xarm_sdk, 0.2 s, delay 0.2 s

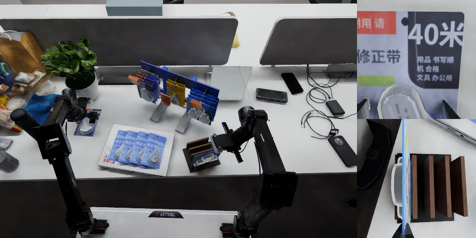R 283 -218 158, -8 50 -86, 94 31 10, 2. L 492 434 15, 25 -2 -97, -5 -100 0, 69. Camera -103 -48 987, 54 0 -84, 3 -100 1
right.set_servo_cartesian([283.2, -218.2, 157.6, 173.5, -29.9, 111.5])
right.set_gripper_position(20)
left.set_servo_cartesian([492.0, 433.7, 15.0, 179.8, -14.7, -3.0])
left.set_gripper_position(664)

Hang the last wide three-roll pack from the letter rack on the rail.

right.set_gripper_position(0)
left.set_servo_cartesian([481.8, 407.5, 74.5, 177.5, -24.5, -2.2])
left.set_gripper_position(262)
